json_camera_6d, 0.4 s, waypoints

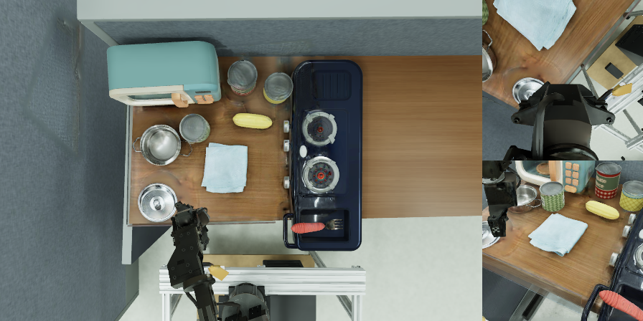R -100 125 654, -6 3 100, 60 80 1, 35. Camera 748, -2 2 -100
{"arm": {"position": [-0.100, 0.125, 0.654], "rotation": [0.796, -0.601, 0.069, 0.602, 0.798, 0.010], "gripper": 0.035}}

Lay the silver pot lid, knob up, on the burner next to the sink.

{"arm": {"position": [-0.199, 0.110, 0.702], "rotation": [0.596, -0.803, -0.014, 0.803, 0.596, 0.005], "gripper": 0.036}}
